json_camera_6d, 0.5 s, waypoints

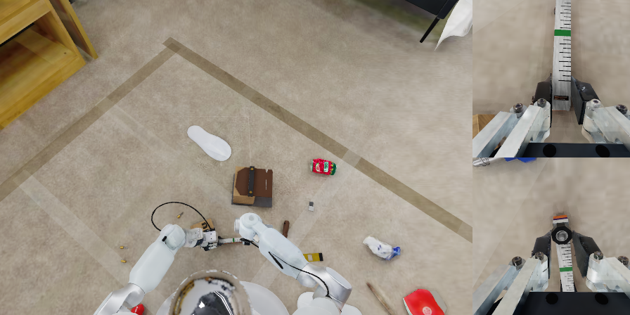R 47 373 1469, -2 40 92, -4 92 -40, 22. L -63 392 1488, 65 25 72, 12 90 -42, 19. Camera 1531, 2 -43 -90
{"right": {"position": [0.047, 0.373, 1.469], "rotation": [0.999, 0.045, 0.002, -0.040, 0.915, -0.400], "gripper": 0.022}, "left": {"position": [-0.063, 0.392, 1.488], "rotation": [0.747, -0.363, -0.557, 0.122, 0.898, -0.422], "gripper": 0.019}}

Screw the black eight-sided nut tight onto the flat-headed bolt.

{"right": {"position": [0.046, 0.374, 1.469], "rotation": [0.906, 0.397, -0.146, -0.422, 0.825, -0.377], "gripper": 0.000}, "left": {"position": [-0.062, 0.395, 1.488], "rotation": [0.747, -0.365, -0.557, 0.119, 0.896, -0.427], "gripper": 0.015}}
